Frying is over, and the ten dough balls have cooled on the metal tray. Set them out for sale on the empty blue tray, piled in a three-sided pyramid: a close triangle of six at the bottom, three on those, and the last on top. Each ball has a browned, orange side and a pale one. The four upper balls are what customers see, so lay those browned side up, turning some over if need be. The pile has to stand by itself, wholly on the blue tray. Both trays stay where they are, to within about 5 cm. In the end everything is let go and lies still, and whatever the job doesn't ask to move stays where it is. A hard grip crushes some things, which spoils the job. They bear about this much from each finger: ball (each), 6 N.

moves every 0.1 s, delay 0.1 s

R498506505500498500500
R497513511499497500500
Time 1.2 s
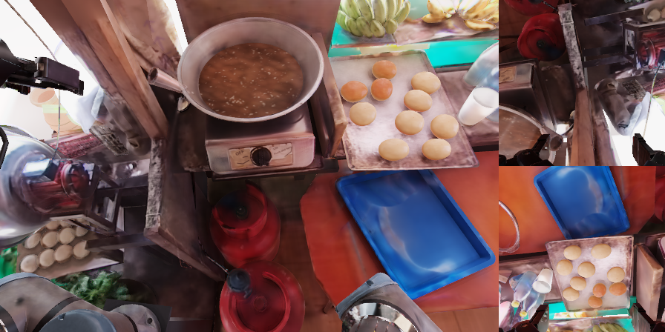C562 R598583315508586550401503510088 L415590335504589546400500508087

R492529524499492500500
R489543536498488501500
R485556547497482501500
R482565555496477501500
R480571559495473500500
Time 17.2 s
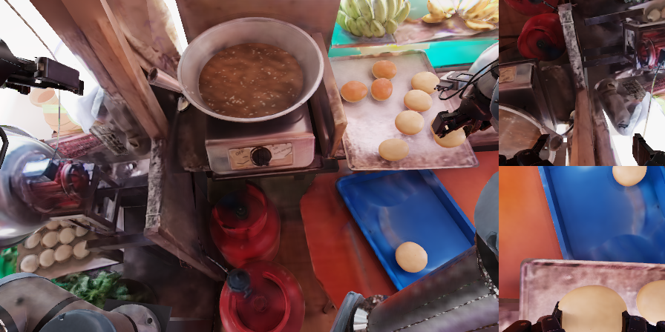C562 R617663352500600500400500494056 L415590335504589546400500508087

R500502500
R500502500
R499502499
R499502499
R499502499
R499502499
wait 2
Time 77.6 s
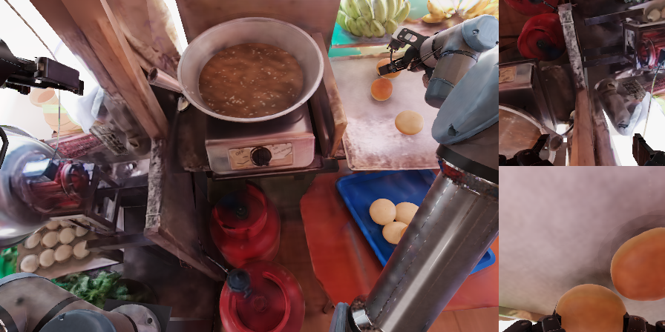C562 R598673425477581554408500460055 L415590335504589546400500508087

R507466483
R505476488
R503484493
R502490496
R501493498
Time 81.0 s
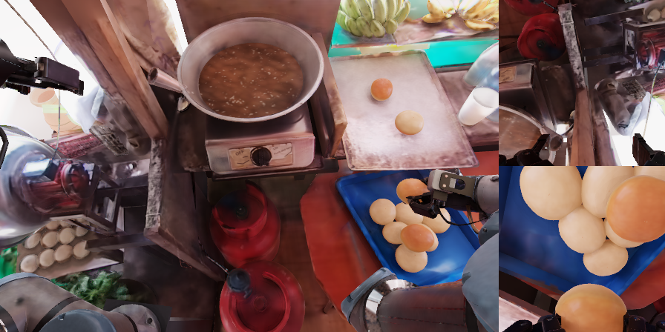C562 R590680320460583539431500428055 L415590335504589546400500508087

R496552478499497500500
R497541488
R498527494
R499517497
R500509499500499500521
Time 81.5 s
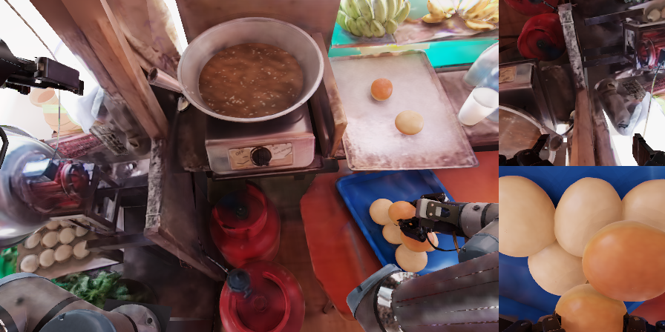C562 R589695313459583537434500425055 L415590335504589546400500508087

R500505499500500500521
R500502500500500500521
R500501500500500500521
R500501500500500500512
hold
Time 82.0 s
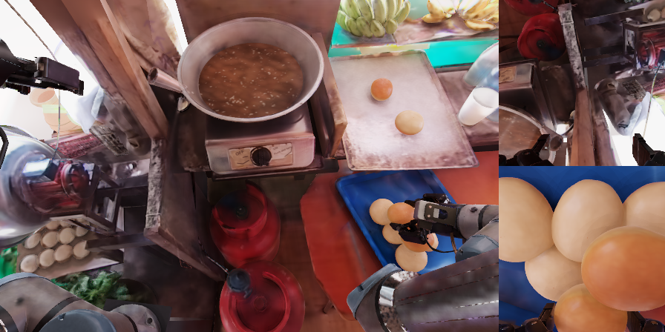C562 R589696313459583537434500425077 L415590335504589546400500508087

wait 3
R504492496
R507484493
R513472494500502500500
R519463497500505499500
R522456516499511499512
R523453535499517498512
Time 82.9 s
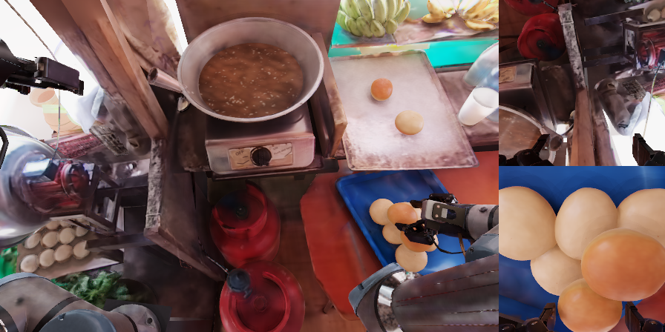C562 R591691311459583537432500426076 L415590335504589546400500508087

R521454554498524498512
R519455568498529498512
R517458576497533498506
R515461581497536498500
R514464583497537498500
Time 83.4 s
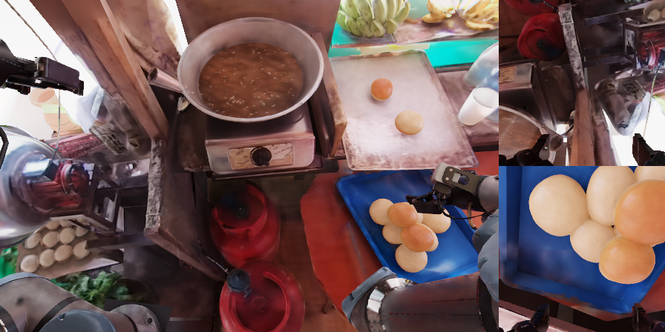C562 R598678326471585543416499445088 L415590335504589546400500508087

R513466585497538498500
R512468586497537498500
R511470586497535499500
R510476580498531499500
R509481574499526499500
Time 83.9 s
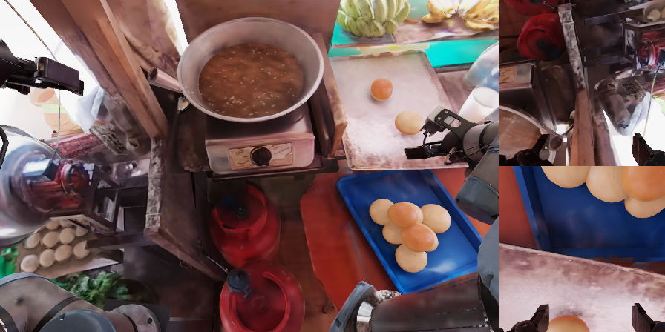C562 R602669351490588547402500481088 L415590335504589546400500508087

R507490560499520499500
R505497547499514500500
R503500531500509500500
R502501519500505500500
R501501511
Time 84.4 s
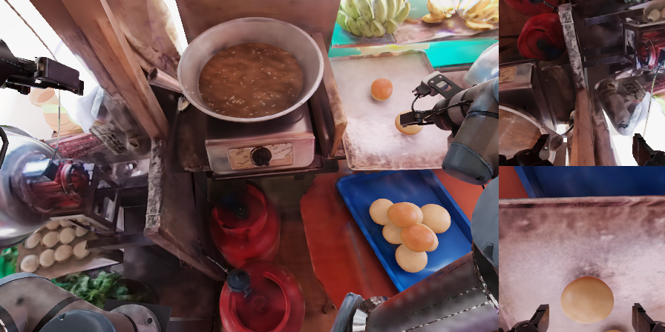C562 R604666368500588547400500501088 L415590335504589546400500508087

R501500506
R500499504
R500499502
hold
hold
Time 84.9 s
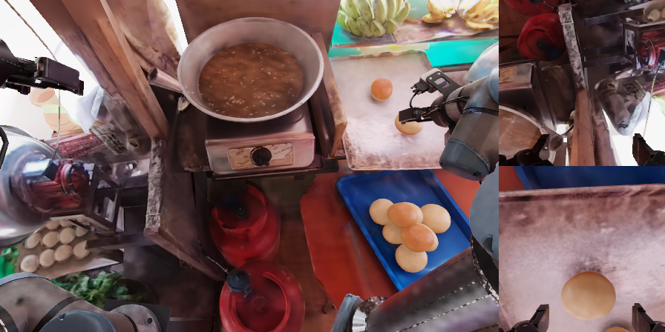C562 R604666370501588547400500502088 L415590335504589546400500508087

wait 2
R500504503504501500500
R500509506508502500500
R500516510517503500500
R500521512524504499500
R500524514530505499500
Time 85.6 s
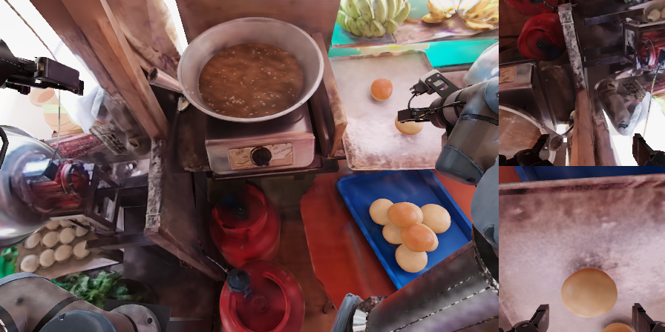C562 R604668372502585553400500504088 L415590335504589546400500508087

R500525514533506498500
R500523512531505498500
R499520509527505498500
R499518507522503498500
R499516506517503499500
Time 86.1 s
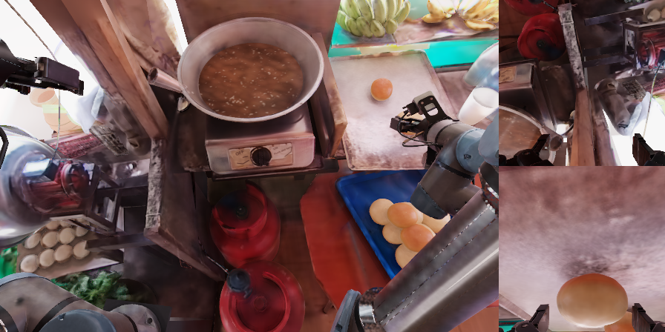C562 R605675377507564576400500509088 L415590335504589546400500508087

R499512504511502499473
R500509503506501500473
R500506501503501500473
R500504501
R500502501501500500482
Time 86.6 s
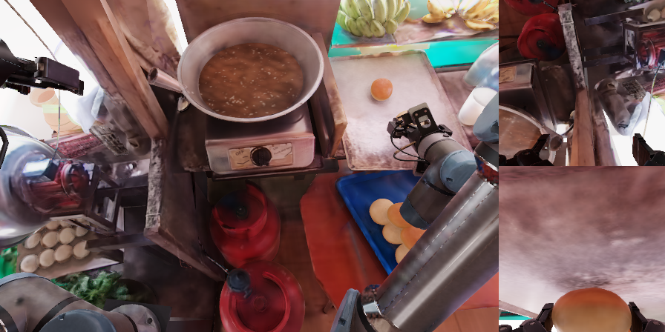C562 R605678378509555583401500511072 L415590335504589546400500508087

hold
R500495500
R500488500
R500477500
R500467500
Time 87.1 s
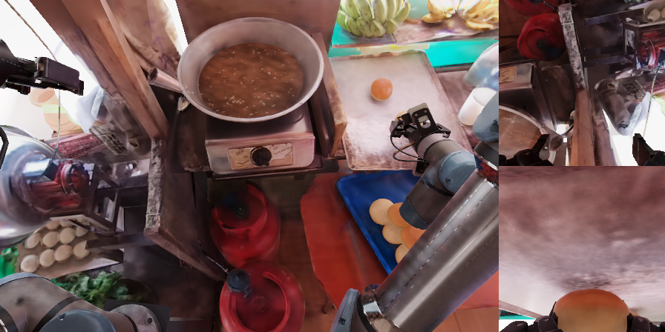C562 R605678378509554583401500511061 L415590335504589546400500508087

R500467499
R499469499
R499478499
R499485499
R499492499
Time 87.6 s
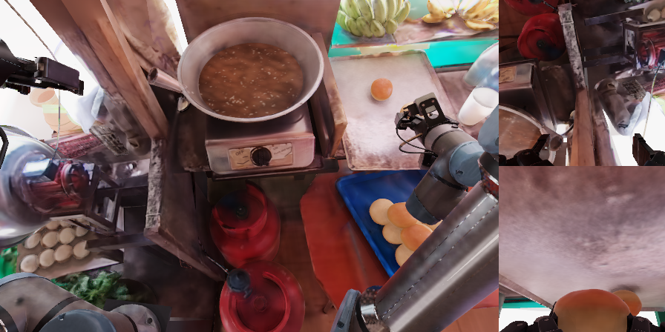C562 R605669379509554583401500511061 L415590335504589546400500508087

R500496499
R500498499
hold
hold
hold
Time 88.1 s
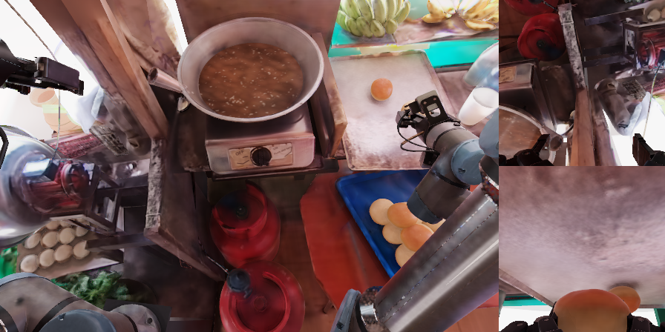C562 R605667379509554583401500511061 L415590335504589546400500508087

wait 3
R500501497495500501500
R501502495491500501500
R502503490479500502500
R503505487469500503500
R504505484459500504500
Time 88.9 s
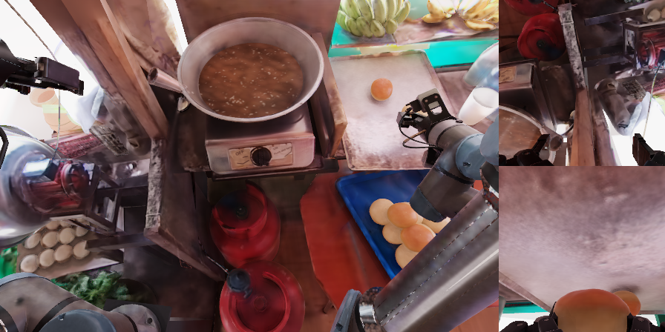C562 R605668377509561579401500511061 L415590335504589546400500508087

R504506480451500505500
R503505478446500506500
R502504477443499506500
R502503476440499506500
R502502475438499507500
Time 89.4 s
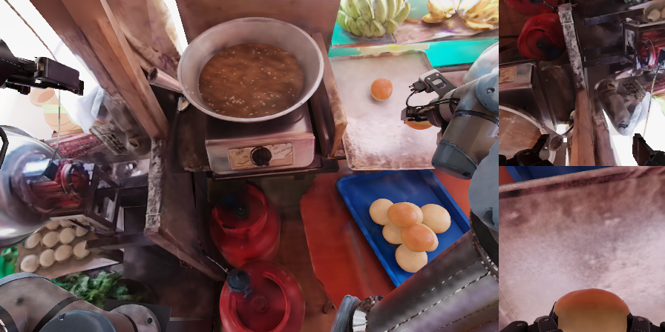C562 R607671373505590542401499512061 L415590335504589546400500508087

R502501475436499507500
R502502475435499507500
R502502475435499507500
R503502476435499507500
R503503478437499506500
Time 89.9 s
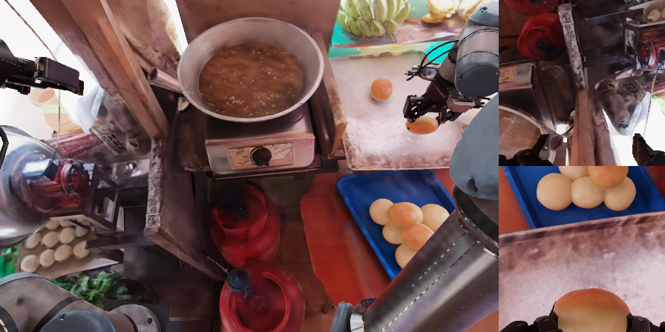C562 R608673366497598483401499512061 L415590335504589546400500508087

R503504479440499506500
R502506483448499505500
R502507487455499504500
R501507491466499503500
R501507494474499502500
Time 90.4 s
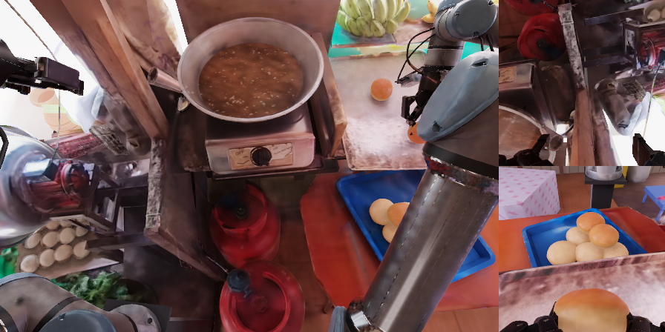C562 R609674360492572431401500512061 L415590335504589546400500508087

R500510497483499502500
R500513499489500501500
R500512500494500501500
R500509500497500500500
R500506500498500500527
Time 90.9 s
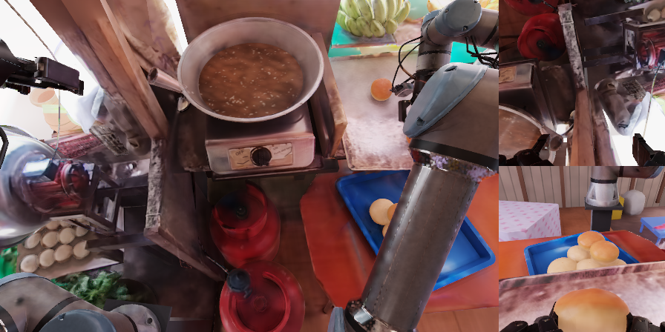C562 R609677359491558419401500511061 L415590335504589546400500508087

R500504500499500500527
R500503501499500500527
R500502501500500500527
R500501501500499500518
hold
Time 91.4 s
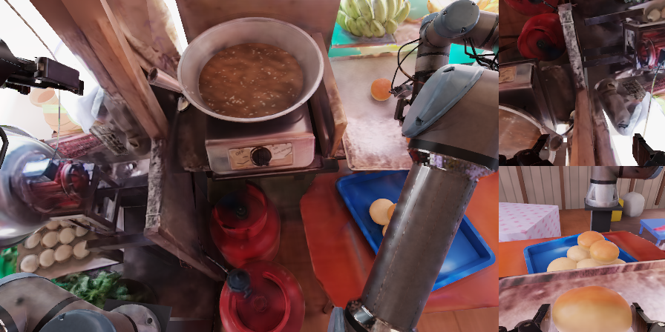C562 R609678359490557419401500511086 L415590335504589546400500508087

hold
hold
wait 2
R500498500504501499500
R499496499509502499500
R499492499520504497500
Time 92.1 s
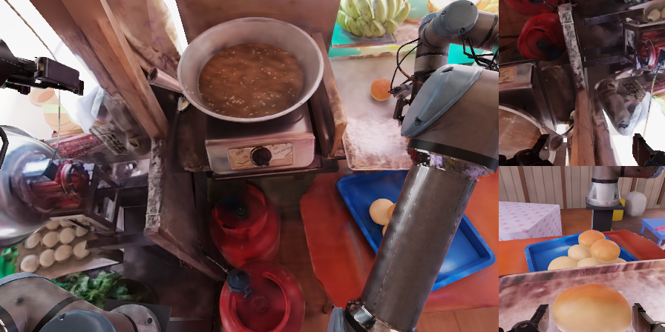C562 R609678359491558419401500511088 L415590335504589546400500508087

R499488499530505496500
R498486499540507494500
R498484499548508493500
R498483499552508491500
R498483499555509490500
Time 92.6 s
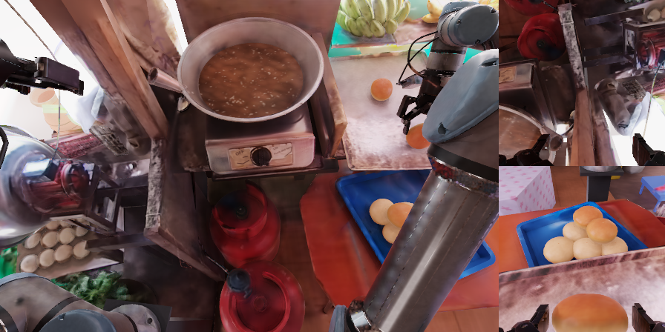C562 R608676360491581442401500516088 L415590335504589546400500508087

R498482499556509488500
R498481499556509487500
R498480499555508486500
R498479499554508486500
R498479498549507486500
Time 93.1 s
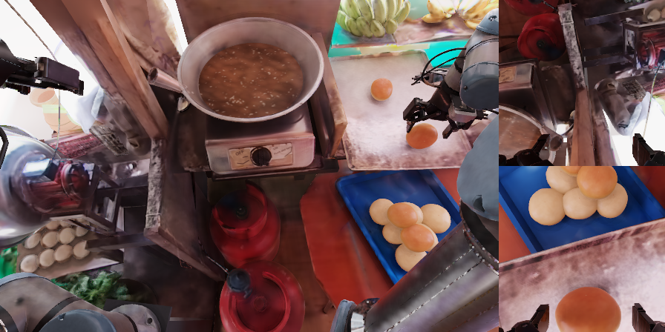C562 R608671360500600497403501525088 L415590335504589546400500508087

R498480498544507487500
R498482497535506490500
R498485497527504492500
R499489497517503495500
R499493498510502497500
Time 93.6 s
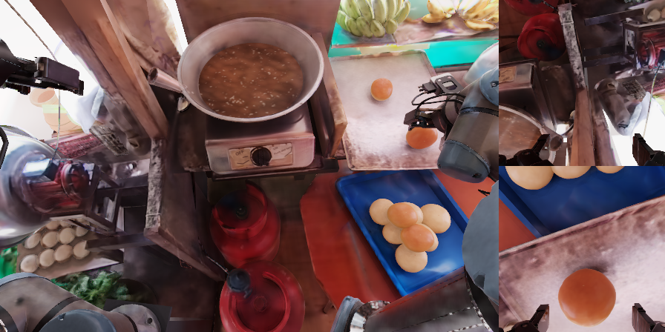C562 R608666360513592538405500532088 L415590335504589546400500508087

R499496498506501498500
R500498499503501499500
hold
hold
hold
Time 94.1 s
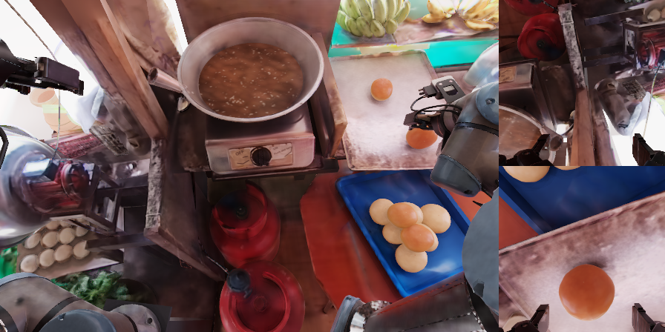C562 R608665360516588544406500533088 L415590335504589546400500508087

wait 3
R501505501503498499500
R502509502508497498500
R503516504516495495500
R504523505523493493500
R504525507529492491500
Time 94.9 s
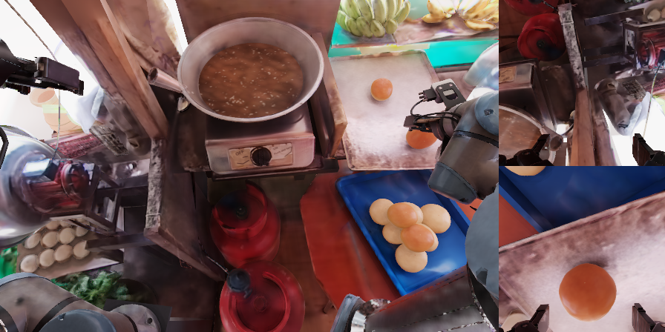C562 R608666360516585550405500531088 L415590335504589546400500508087

R504526508532491491500
R502523508530491492500
R501520507526492493500
R500517507521494494500
R500515506516495496500
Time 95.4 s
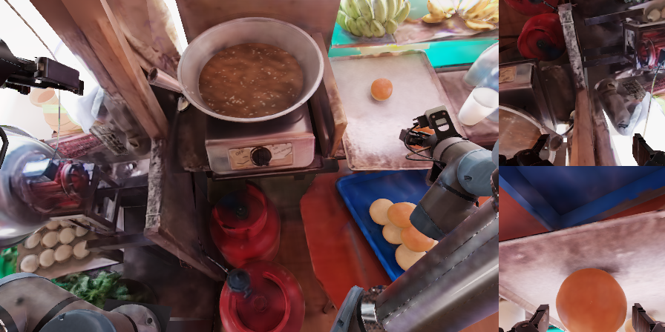C562 R610674364517564575403499523088 L415590335504589546400500508087

R500512505511497497473
R500508503506498498473
R500506502503499499473
R500503502
R500502502501499500482
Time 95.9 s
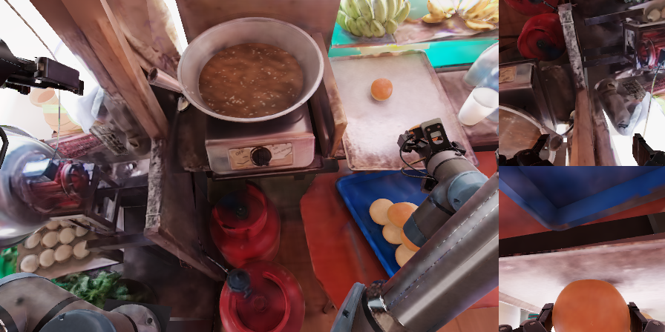C562 R610677365516555582402500520071 L415590335504589546400500508087

R500502502
R500492501
R500483501
R500467500
R500452500
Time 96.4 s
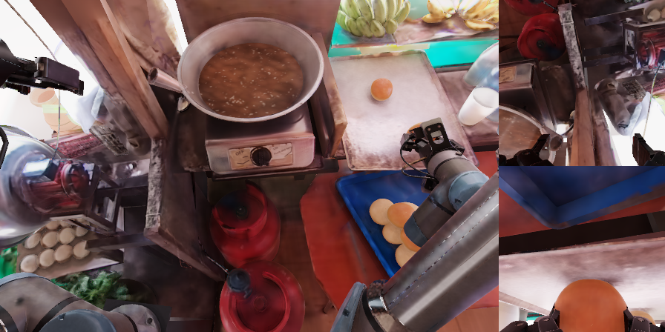C562 R610676365516555582402500519061 L415590335504589546400500508087

R500452499
R500455499
R499468499
R499480499
R499489499
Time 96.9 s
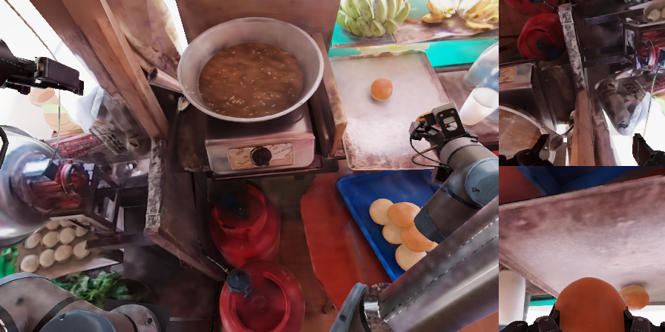C562 R610663365516555582402500519061 L415590335504589546400500508087

R499494499
R499497499
R499498499
hold
hold
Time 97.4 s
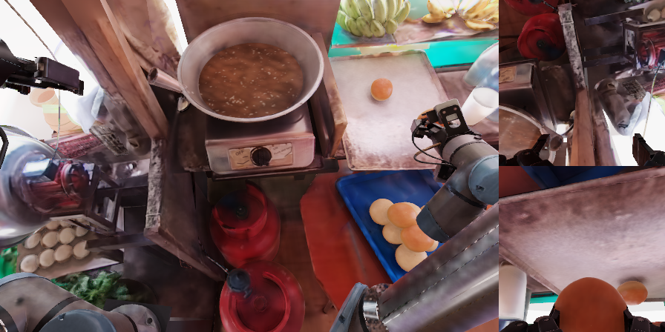C562 R610661365516555582402500519061 L415590335504589546400500508087

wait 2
R500502492497502500500
R501504485494504501500
R501509468487510503500
R501512453480515505500
R501516441473520509500
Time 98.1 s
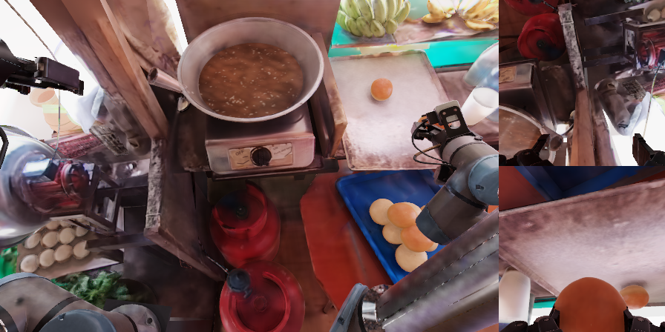C562 R610662362518559579403500523061 L415590335504589546400500508087

R500519433468524511500
R499521430465527515500
R499522429463529517500
R499522430463530520500
R499522431464530522500
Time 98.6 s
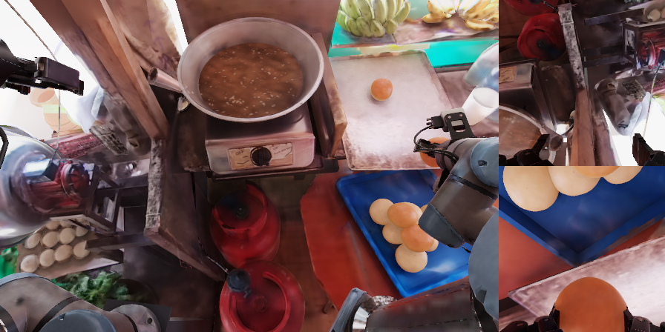C562 R610668343525583549411499547061 L415590335504589546400500508087

R498524432465530525500
R497525433467530527500
R497530435469530529500
R497534436471530530500
R497541445475527529500
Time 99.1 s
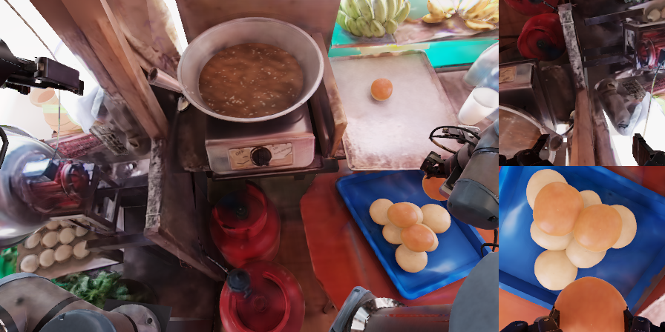C562 R609676322509599510431499572061 L415590335504589546400500508087

R497547452479525528500
R498548467485519522500
R499547479490514516500
R500540489494508510500
R500534495497505505500
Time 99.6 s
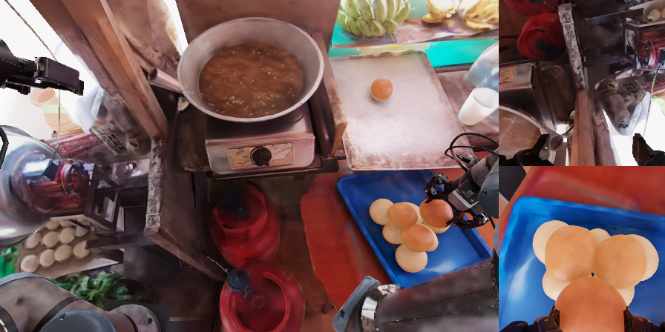C562 R608690309484598490449500586061 L415590335504589546400500508087

R501524498498502503500
R500516499
R500509500500501501521
R500504500500501500521
R500502500500501500521
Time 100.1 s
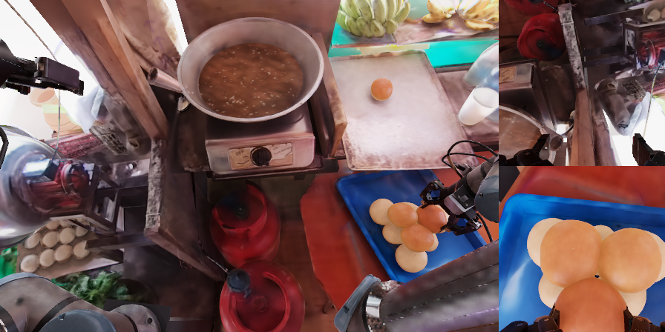C562 R608696308480597489452500588061 L415590335504589546400500508087

R500501500500500500521
R500501500500500500513
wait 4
R502490501
R504480502
R506461512
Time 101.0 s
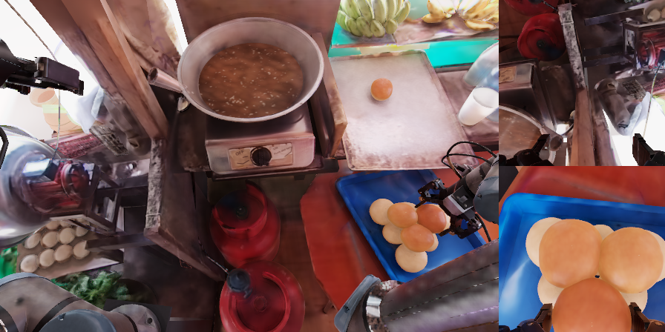C562 R608697308480597489452500588082 L415590335504589546400500508087

R508444521501500498500
R502436544502500497500
R495432564503500496500
R488439584503500495500
R483447598504500494500
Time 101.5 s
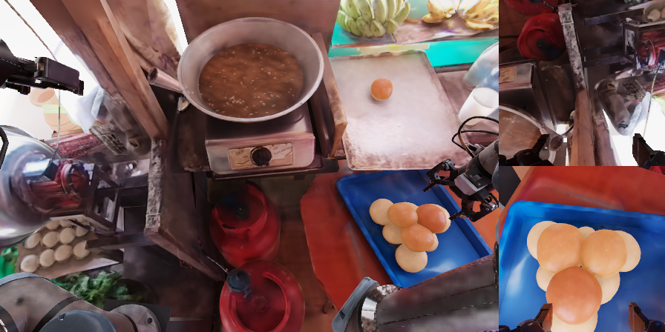C562 R609682317482598490452500588082 L415590335504589546400500508087

R479457607504500493500
R476466612504500493500
R475472615504500492500
R474477616504500492500
R474480617504500492500
